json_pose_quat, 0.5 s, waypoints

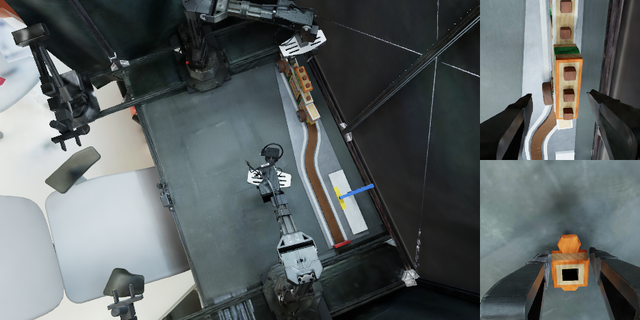R 64 -93 42, 8 -11 -99, 87 -49 13, 30. L 305 261 222, 4 -4 -100, 100 1 4, 47. Camera -107 -197 1349, 8 18 -98, 93 -37 1
{"right": {"position": [0.064, -0.093, 0.042], "rotation": [0.068, 0.862, 0.503, 0.009], "gripper": 0.030}, "left": {"position": [0.305, 0.261, 0.222], "rotation": [0.029, 0.705, 0.709, -0.002], "gripper": 0.047}}

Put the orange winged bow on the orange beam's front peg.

{"right": {"position": [0.074, -0.100, 0.062], "rotation": [0.249, 0.509, 0.823, 0.022], "gripper": 0.000}, "left": {"position": [0.267, 0.209, 0.217], "rotation": [0.022, 0.801, 0.589, -0.107]}}
